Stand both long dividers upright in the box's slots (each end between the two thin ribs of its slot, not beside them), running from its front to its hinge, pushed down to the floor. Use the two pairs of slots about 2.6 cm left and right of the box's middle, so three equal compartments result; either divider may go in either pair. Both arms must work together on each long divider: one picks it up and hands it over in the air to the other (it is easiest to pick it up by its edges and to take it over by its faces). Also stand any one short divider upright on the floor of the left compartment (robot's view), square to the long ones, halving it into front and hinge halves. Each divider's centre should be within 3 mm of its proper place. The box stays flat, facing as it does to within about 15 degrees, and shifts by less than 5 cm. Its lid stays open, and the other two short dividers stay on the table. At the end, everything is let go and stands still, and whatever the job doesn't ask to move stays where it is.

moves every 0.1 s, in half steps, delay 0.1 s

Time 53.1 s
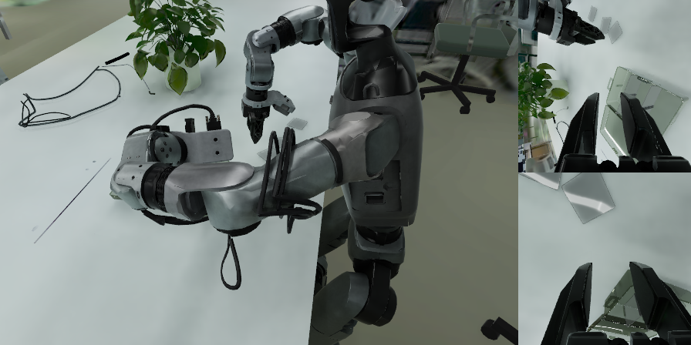C541 R498626428493600501516502401034e529560451 L472595381533555577515578439020e492567321

R530520526502472498500 L493496506490498494500
R531522530503472497500 L493496506492498493500e497504507
R516512519502482500500 L495496503495498497500e498506502
R514510515502482498500 L495490505497496497500
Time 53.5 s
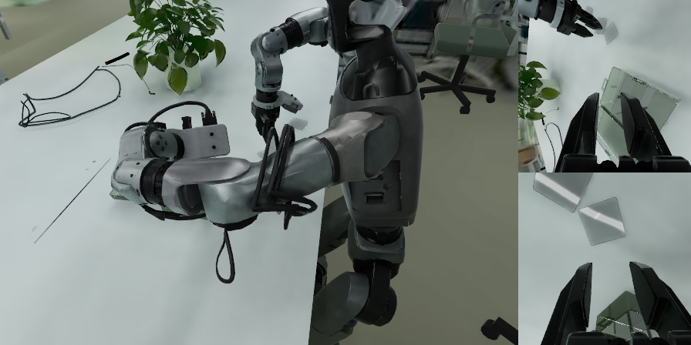C541 R503629433496600500532502405034e533562453 L471596382535558574519573434020e491567322

R513510513502482498500 L495490505497498497500
R518514517503482497500 L497492505497498497500
R514512515502484498500 L497492505497498497500
R511510512502486498500 L497494503496498499500
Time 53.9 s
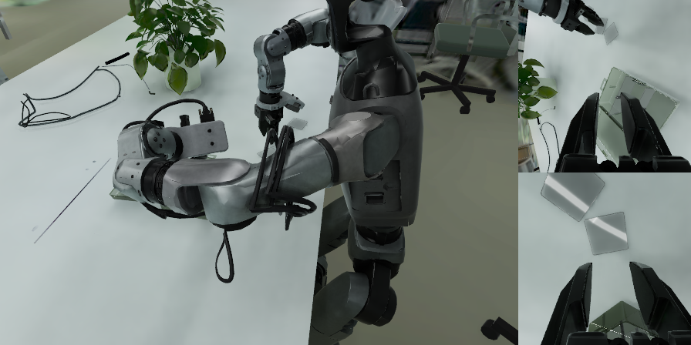C541 R505631435498600500541501409034e535562454 L470596382535558573522571433020e490567323

R506504511502492500500 L497494503
R508504508502488500500 L497494503496500499500
R510506510502484498500 L499494504495500495500
R511508512503478497500 L499494504494500493500
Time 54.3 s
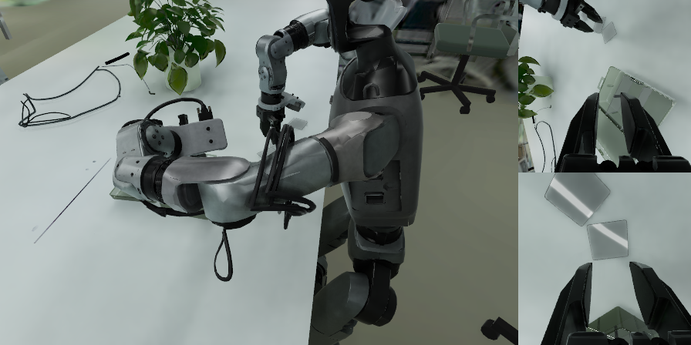C541 R506632436499600500548500412034e536563454 L470596382536560572523569431020e490567323

R509508512503480497500 L497496503492498493500
R508508508503488497500 L497496503
R508506507503494497500 L498496502
R507504505
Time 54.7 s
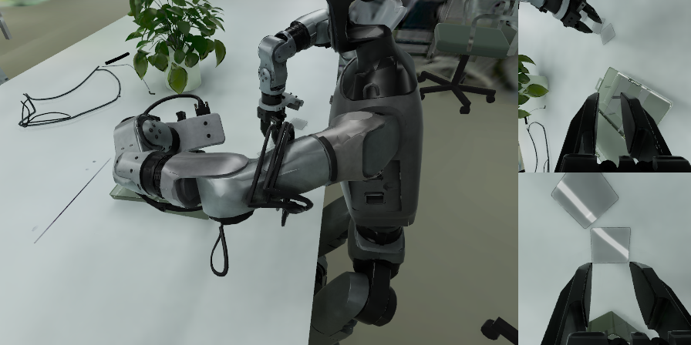C541 R506633437499600501556501417034e536563454 L470596383537561570527565429020e490566324

R507502503
R504502501 L498496500
R505502503
R502502502
